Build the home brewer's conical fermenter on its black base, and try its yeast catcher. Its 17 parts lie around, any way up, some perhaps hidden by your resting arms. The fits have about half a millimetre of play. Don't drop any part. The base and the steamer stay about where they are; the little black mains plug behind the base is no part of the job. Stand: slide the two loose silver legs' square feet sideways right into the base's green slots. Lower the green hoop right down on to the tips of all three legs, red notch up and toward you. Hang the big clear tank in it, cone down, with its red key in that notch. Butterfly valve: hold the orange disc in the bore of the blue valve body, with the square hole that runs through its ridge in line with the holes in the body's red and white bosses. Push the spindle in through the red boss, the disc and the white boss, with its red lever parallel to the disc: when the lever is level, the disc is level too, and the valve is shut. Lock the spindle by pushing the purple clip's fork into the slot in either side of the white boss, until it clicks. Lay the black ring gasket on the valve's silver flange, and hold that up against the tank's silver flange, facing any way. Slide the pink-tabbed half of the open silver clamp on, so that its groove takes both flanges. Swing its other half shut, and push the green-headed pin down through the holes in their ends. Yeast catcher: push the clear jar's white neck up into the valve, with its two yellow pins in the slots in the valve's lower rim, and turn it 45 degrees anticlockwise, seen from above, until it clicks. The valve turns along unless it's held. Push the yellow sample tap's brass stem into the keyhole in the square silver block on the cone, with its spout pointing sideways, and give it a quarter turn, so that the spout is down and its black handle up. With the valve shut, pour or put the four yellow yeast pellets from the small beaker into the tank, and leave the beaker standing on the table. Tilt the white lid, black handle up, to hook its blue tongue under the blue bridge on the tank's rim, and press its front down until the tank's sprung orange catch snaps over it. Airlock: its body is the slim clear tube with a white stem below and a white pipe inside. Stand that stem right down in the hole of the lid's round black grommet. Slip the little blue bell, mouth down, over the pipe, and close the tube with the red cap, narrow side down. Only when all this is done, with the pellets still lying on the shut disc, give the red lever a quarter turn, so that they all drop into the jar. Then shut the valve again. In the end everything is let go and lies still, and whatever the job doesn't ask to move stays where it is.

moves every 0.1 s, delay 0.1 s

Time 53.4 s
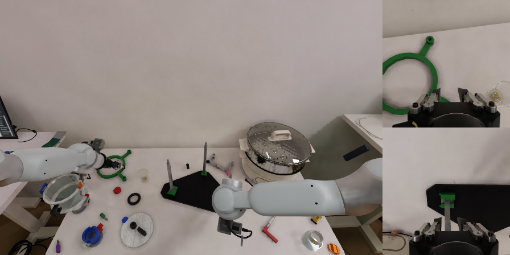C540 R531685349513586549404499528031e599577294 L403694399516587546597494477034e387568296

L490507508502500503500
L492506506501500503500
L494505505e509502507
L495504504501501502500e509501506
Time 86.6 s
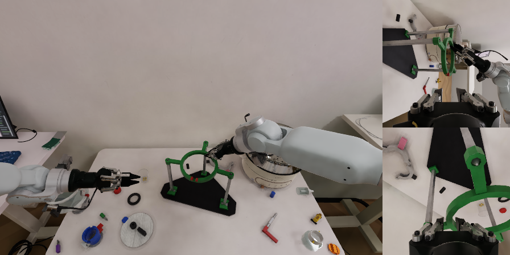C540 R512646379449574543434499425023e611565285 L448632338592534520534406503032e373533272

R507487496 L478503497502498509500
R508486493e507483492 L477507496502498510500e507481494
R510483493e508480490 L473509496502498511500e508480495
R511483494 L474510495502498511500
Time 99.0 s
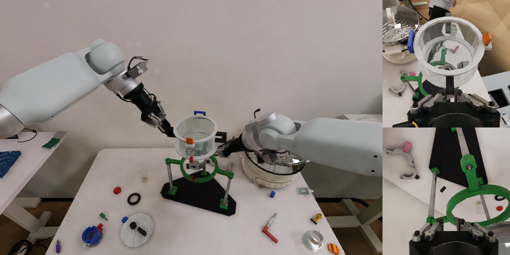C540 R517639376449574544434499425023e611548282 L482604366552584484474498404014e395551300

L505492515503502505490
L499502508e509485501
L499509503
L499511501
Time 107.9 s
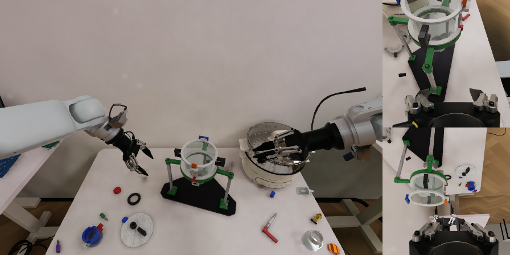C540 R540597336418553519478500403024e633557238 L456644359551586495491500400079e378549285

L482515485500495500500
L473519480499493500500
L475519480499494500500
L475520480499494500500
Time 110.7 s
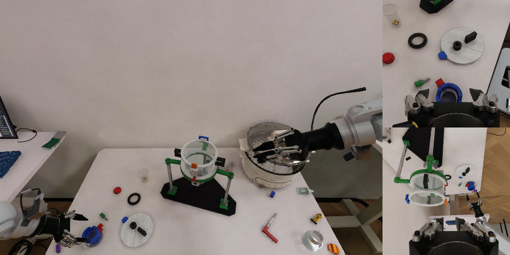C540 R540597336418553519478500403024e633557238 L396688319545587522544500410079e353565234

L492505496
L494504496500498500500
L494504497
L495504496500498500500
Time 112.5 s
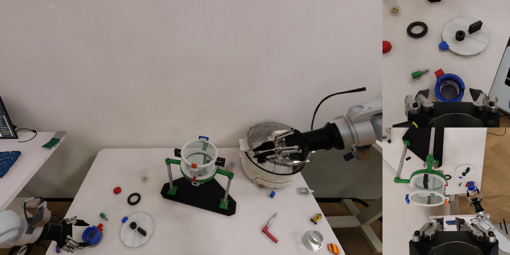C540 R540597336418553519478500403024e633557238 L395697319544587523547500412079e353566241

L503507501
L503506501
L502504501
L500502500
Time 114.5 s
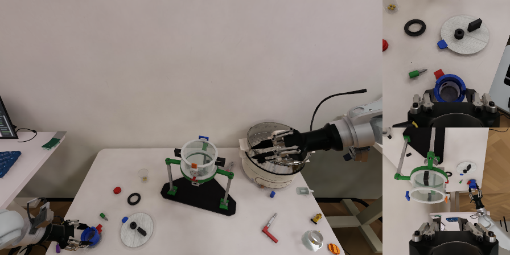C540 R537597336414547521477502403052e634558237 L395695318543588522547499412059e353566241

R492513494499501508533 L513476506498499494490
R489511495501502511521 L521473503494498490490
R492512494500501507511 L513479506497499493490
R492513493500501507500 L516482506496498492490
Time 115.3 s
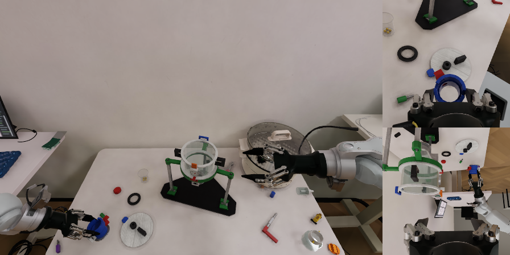C540 R530602333407524526474501404085e634563234 L409680320562577513549475416059e354565242

R485519491500501512500 L528481503491497486490
R484518490500501512500 L528481504491497485490
R484519490500501512500 L528482503490497486490
R484519490500501512500 L529481503490497486490e503510513
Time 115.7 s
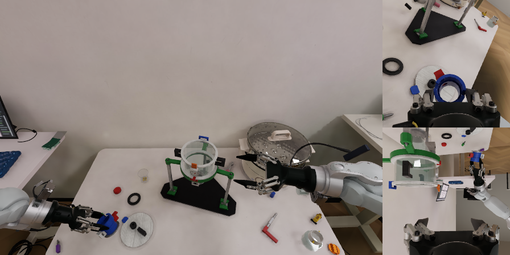C540 R524607331404506529471500404085e634563238 L422672321576564506545454424059e355566247

R484520490500501512500 L530480503490497485490e503512512
R484520491500501512500 L530481503490497485490
R484521491500501511500e496526518 L529482503490497485490
R484521491500501511500e498552501 L529481503490497485490
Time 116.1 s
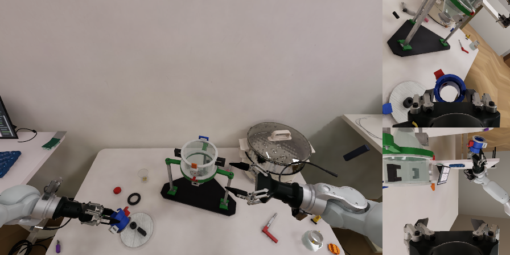C540 R518612328405489530470498405085e632568245 L434664322589546502536434434059e357570253

R486519492500502513500 L529482502490497485490
R486521492501503516500e491584479 L530481502490497485490
R484523491501503518500e484598470 L530481502489497485490
R484525490501504520500e475609462 L530480502489497485490
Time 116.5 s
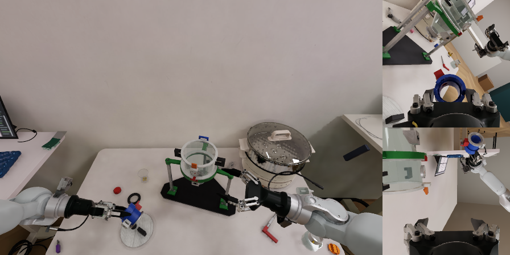C540 R513614326407478528471498404085e630585244 L446656323596526501523418447059e359573258

R486527491501506522500e464616453 L531480502490497485490e504516507
R488529492501507523500e453618446 L531480501490497485490e504517505
R491530493500508523500e443614442 L532479501490497484490
R492531494499509522500e434602443 L532479501490497484490
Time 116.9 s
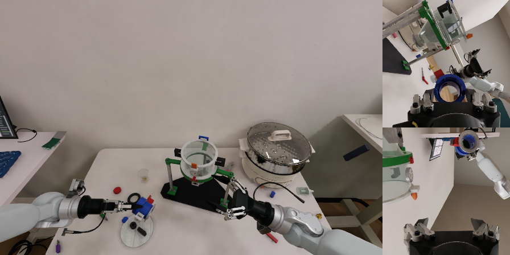C540 R506619322413458527472497404085e621611236 L459648324600506504507408461059e361579262

R497523497497507514500 L532480501490498484490
R499510500497503506500 L532479500490498485490
R502500502e486514487 L532479501490497485490e506520503
Re483516484 L531479501490497484490e507522502
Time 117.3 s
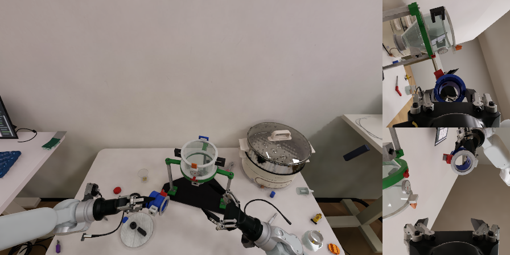C540 R504624321420449531468492405085e608631225 L471640325599486509488404474059e364585266

R501500502 L531479500490497484490
R500501500 L532478500490497484490
Re484513487 L519487499494499491490
Re479516483 L517489499495500492490
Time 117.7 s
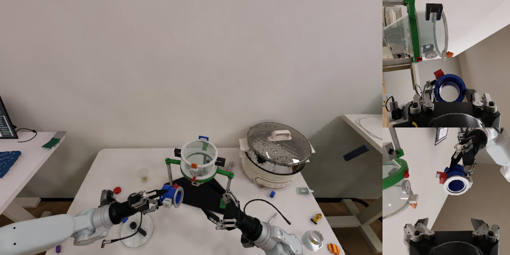C540 R504625321420449531468492406085e604634222 L482633325594468516470405487059e367592267

R502499502 L516487503494498491490
L521486500494498490490e507519499
Re481513487 L512491499497499494490e503515495
Re476516484 L508492500497499495490
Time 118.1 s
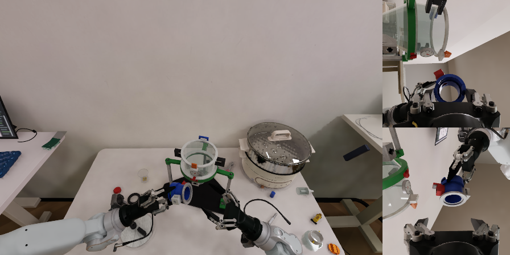C540 R504625321420449531468492406085e600637219 L488629326589460521461408493059e370597268

R502500501 L509492502497499495490
L511492500497499494490
Re482510490 L508493500498499495490
Re479512488 L506494500498500496490
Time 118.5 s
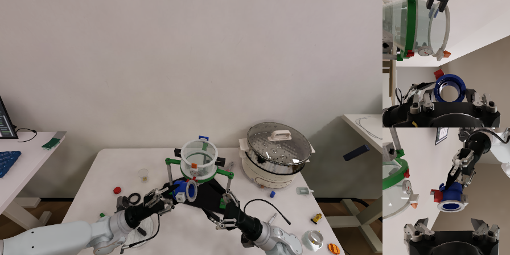C540 R504625321420449532468492406085e595640216 L491627326586456524455411496059e371600268

R501499501 L506493501498500496490
L507493500498499496490e502509496
L507493500498499496490e502510495
Re482509492 L504495500
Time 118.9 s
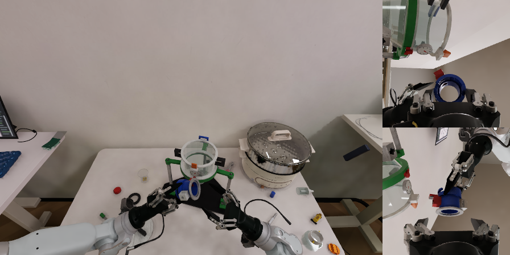C540 R505625322421448533467491406085e591642214 L494625327584453527451413498059e372602268

Re483508493 L501497500
R501498501 L500498500
hold
L500498500
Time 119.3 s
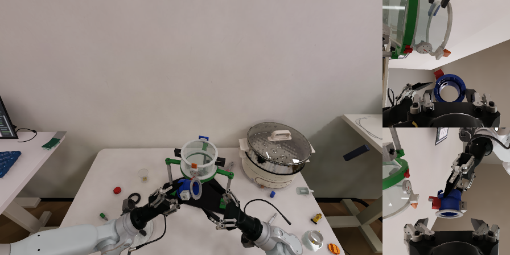C540 R505624322421448532467491406085e588644212 L494625327584452527451413498059e373604268

L500498500
hold
hold
hold
hold
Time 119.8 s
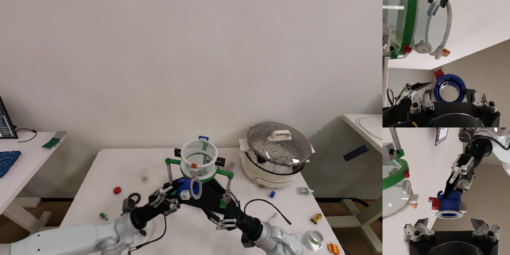C540 R505625322421448532467491406085e587644213 L494624327584452527450413498059e373604268

hold
R493495503
R487490506
R485486506
R486487505
R487490505e489506504
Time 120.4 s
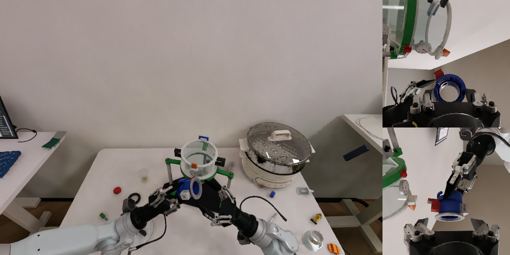C540 R500621324421449533467491406085e586645214 L494624327584452527450413498059e373604268

R488491505e489506504
R494493504
R498496502
hold
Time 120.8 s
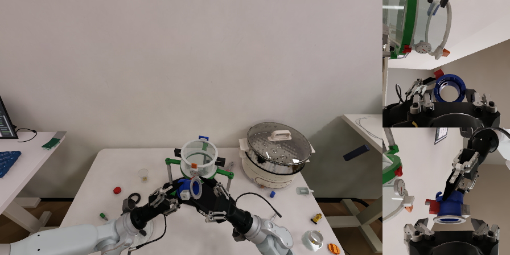C540 R497619325421448532467491406085e583647215 L494624327584452527450413498059e373604268

hold
hold
R500499500499500500460
R500500500499500500460
R500500499500500500460
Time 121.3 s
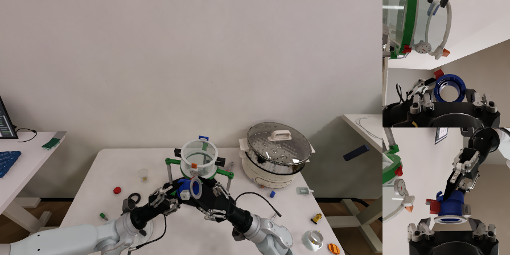C540 R497619325421448533467491406063e583647215 L494624327584452527450413498059e373604268

R501501500500500500460
R501501500500500500460
R500501500500500500460
hold
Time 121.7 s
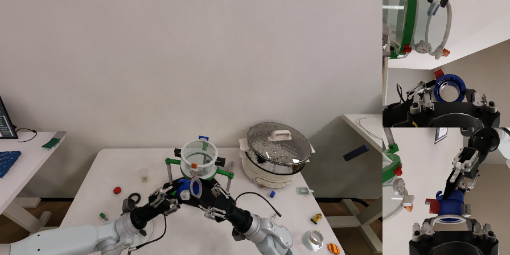C540 R497619325421448533467491406063e583647215 L494625327584452527451413498059e373604268

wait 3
L500500501500500500514
L500500501500500500514
L500500500500500500512
L500500500
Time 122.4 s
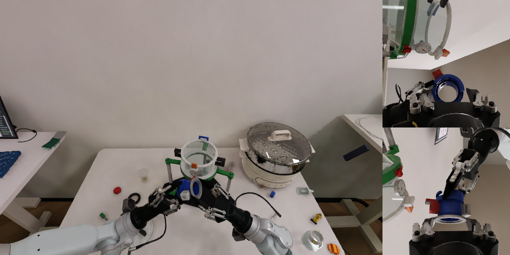C540 R497619325421449533467491406063e583647215 L494624327583452527450413498070e373604268

hold
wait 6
L491506497
L483510494
L480514494
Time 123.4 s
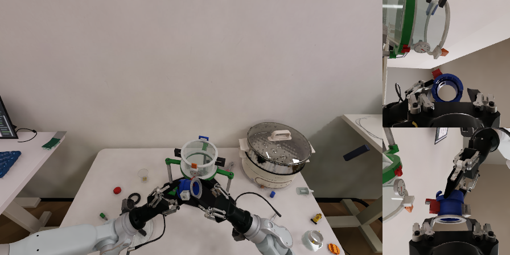C540 R497619325421448533467491406063e583647215 L491625326583451526450413498071e372603267

L489510496
L492507497
L491506497e497505490
L490508497e497506488
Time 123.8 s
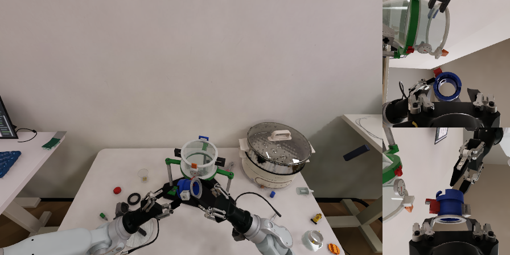C540 R497619325421448533467491406063e583647215 L487628324584452526450413498071e371603265

L491507498
L492505498
L493504498
L493505498
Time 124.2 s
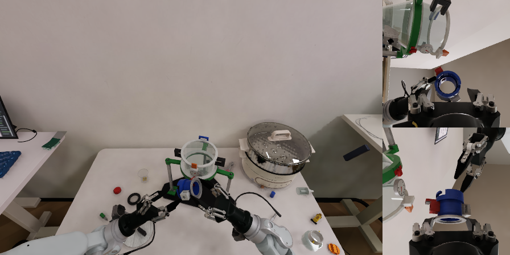C540 R497619325421448533467491406063e583647215 L484630324584452526450413498071e370604262

L494505498
L496504499
L498502499e499503495
L499502499e499503495
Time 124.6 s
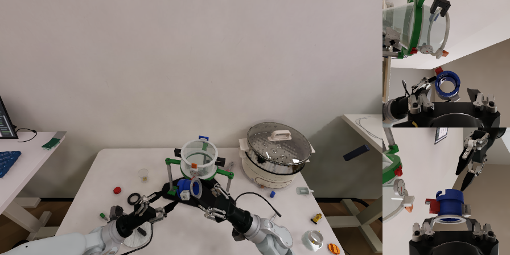C540 R497619325421448533467491406063e583647215 L483631323584452526450413498071e369604261

hold
hold
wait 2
R508514499497502494490
R515527499494504489490
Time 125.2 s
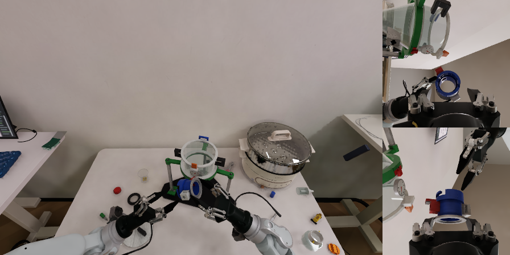C540 R497620325420450534466490406063e585646214 L482631323584452527451413498071e369605261

R518529497495504488490
R515531496494504488490
R513535497493505486490
R510529496495504489490
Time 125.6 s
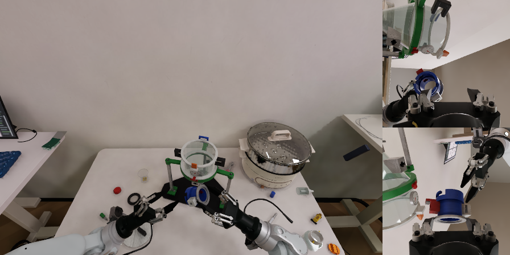C540 R503633325416469544458488410063e591641208 L482631323584452527451413498071e369605260

R506529496495504489490
R501535497493505486490
R500527495494503489490
R495524495495503490490e510491493
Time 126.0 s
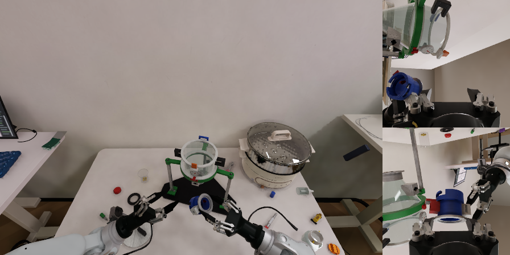C540 R504644324415486550451488414063e595637202 L482631323584452527451413498071e369605260

R490531497494505488490
R488527494495503490490
R484524494495503491490
R481527497494504489490e508496504
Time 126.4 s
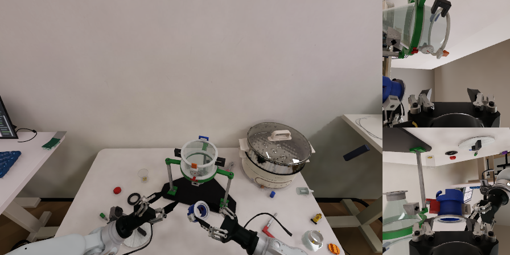C540 R500656324418503557443490418063e597635201 L482631323584452527451413498071e369605260

R478525494495503490490e510495509
R478525494495502489490
R477527496495503489490
R475523497495503490490e501504517
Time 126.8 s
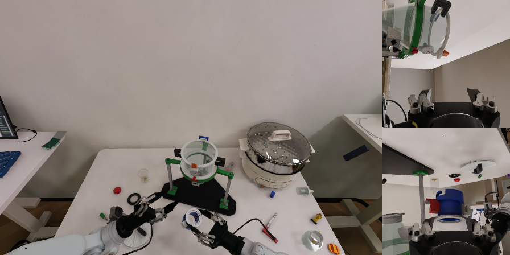C540 R492668323423521560437493423063e598636203 L482631323584452527451413498071e369605260

R475524497495504490490e503504523
R477523497496503489490
R479521497496502491490
R484510499498501495490e501503520
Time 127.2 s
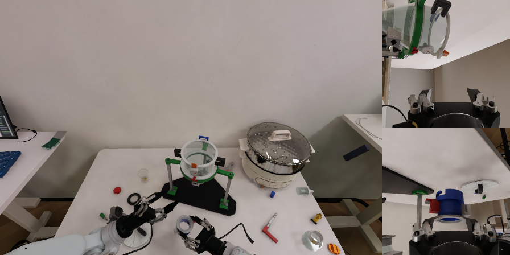C540 R484678322431537562432496427063e597638209 L482631323584452527451413498071e369605260

R489509500498501496490e507500524
R492513499498501494490
R492513500498501494490
R492510500498501496490e502500519
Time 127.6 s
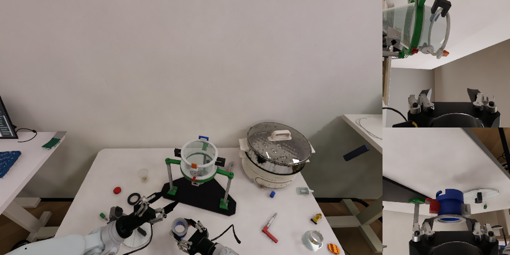C540 R481683322435544562430498429063e597639215 L482631323584452527451413498071e369605260

R494507501499501497490e507497523
R497507500500500496490
R498508500499501497490
R497507500499501497490e504498518
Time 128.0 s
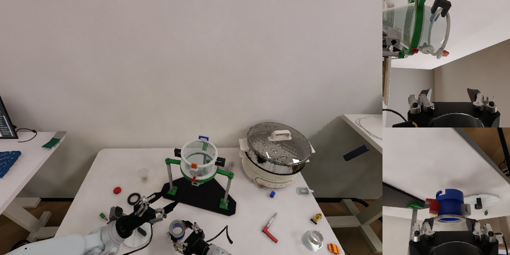C540 R479686322438548563429500430063e597639221 L482631323584452527451413498071e369605260

R495507500499501497490e505496523
R498504501
R500502502
R502502502
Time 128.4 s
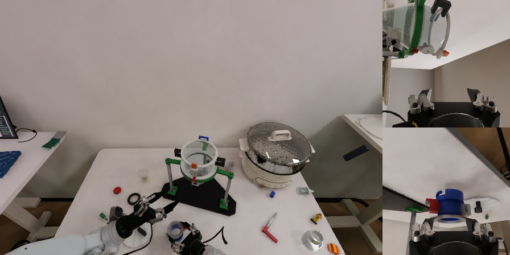C540 R477687321440549563428500431063e598639226 L482631323584452527451413498071e369605260

R502502501
R502502501
R502502501
hold
hold
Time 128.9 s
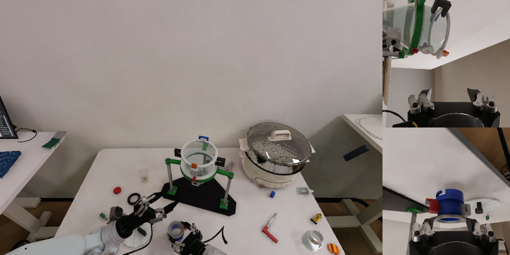C540 R478688322440550563428501431063e598639226 L482631323584452527451413498071e369605260

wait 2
R500505500
R499510500
R500509499e505496512
R498507499e506495515
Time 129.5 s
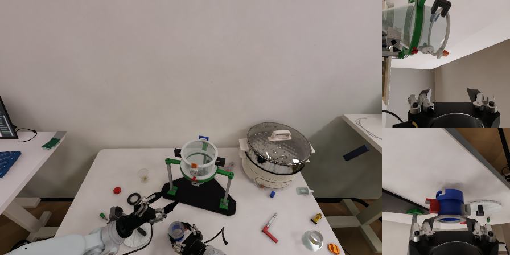C540 R477690321440550563428500431063e598639227 L482631323584452527450413498071e369605260

R500507501
R501508501
R501508500
R500506500e503496510
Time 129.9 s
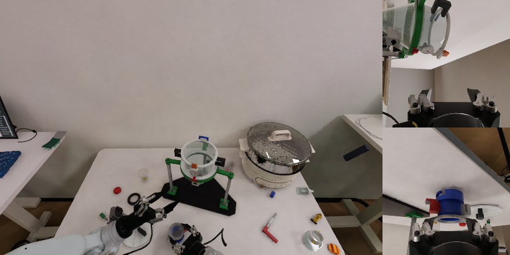C540 R478693322440550563428501431063e599638230 L482631323584452527450413498071e369605260

R499506500e504496513
R500506501
R501504501
R500502500
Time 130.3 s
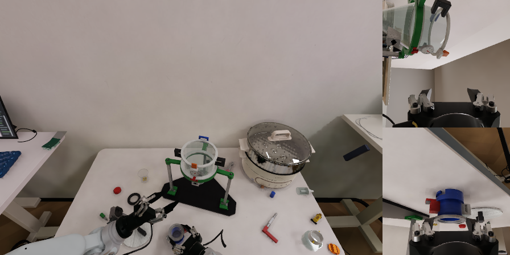C540 R477695322440550563428501431063e600637233 L482631323584452527450413498071e369605260

hold
hold
R500501500500500500514
R500501500500500500514
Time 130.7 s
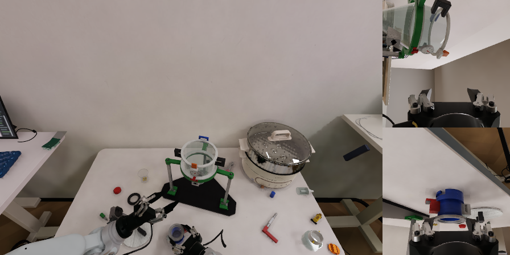C540 R477695322440549563428501431064e600637233 L482631323584452527450413498071e369605260

R500501500500500500512
R500500499500500500505
hold
hold
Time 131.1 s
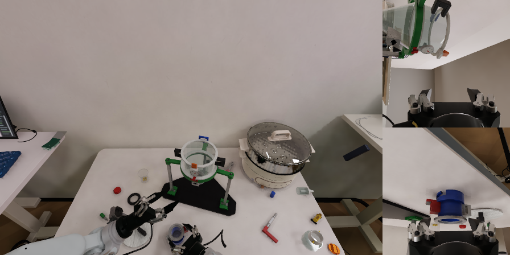C540 R478695322440550563428501431076e602636232 L482631323584452527450413498071e369605260

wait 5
R512491489
R524481478499501500500
R533480481496505501500
R535482490494508501500
R530486496495508501500e518482490
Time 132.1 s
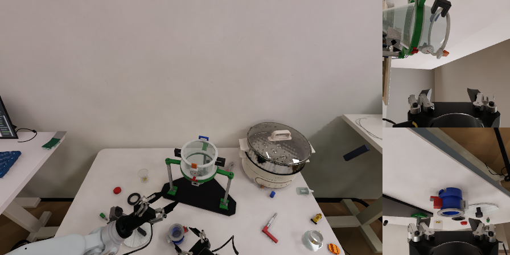C540 R488688316443552564424496435076e609630227 L482631323584452527450413498071e369605260

R530488497495509501500
R535491498493511502500
R527494499494508501500
R524496499495507500500
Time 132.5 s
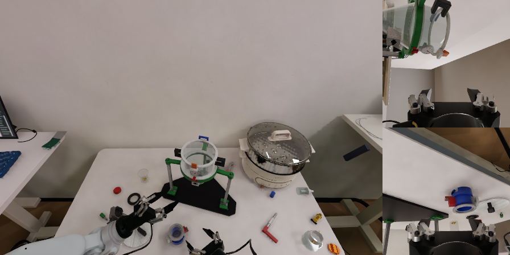C540 R499684315450556567416490446076e614624222 L482631323584452527450413498071e369605260

R524497499495508501500
R527498499495509501500
R528498499494509501500
R527498499494509502500
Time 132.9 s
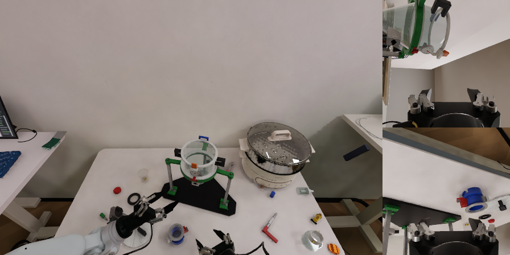C540 R509683314457560568411484458076e618619219 L482631323584452527450413498071e369605260

R527498501495509502500
R527500499495509501500
R527499499495509501500
R532499499493511501500
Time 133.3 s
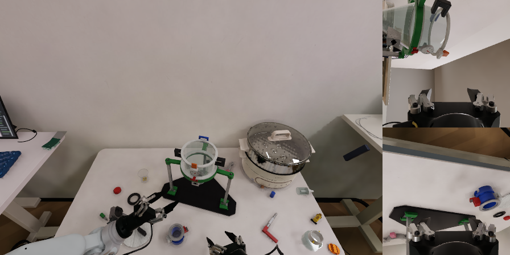C540 R519683314464564568407478472076e621614217 L482631323584452527450413498071e369605260

R537499500492512501500
R525498501496508501500
R526499500496508501500
R532501498492511502500
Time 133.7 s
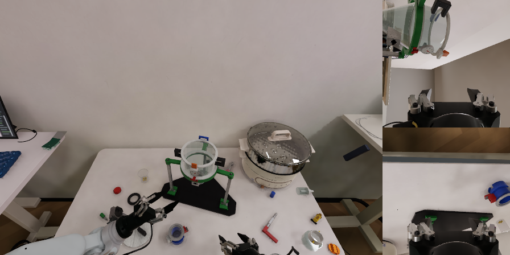C540 R530683313472569566404474487076e625608215 L482631323584452527450413498071e369605260

R529500500494509501500
R529498501495509501500
R534500499493511501500
R531499501495509500500
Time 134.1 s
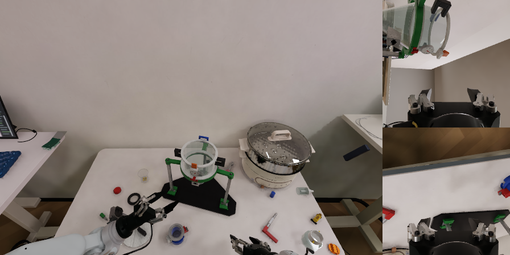C540 R544683313481576562405471506076e628599215 L482631323584452527450413498071e369605260

R531499501495509501500
R535500499492512502500
R532499501494510500500
R533499502495509500500
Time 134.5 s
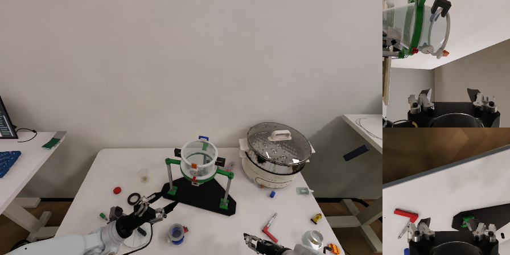C540 R554683312487580558407469521076e631591216 L482631323584452527450413498071e369605260

R536500499493511501500
R533500501494510500500
R533499501494510500500
R537500500493512501500
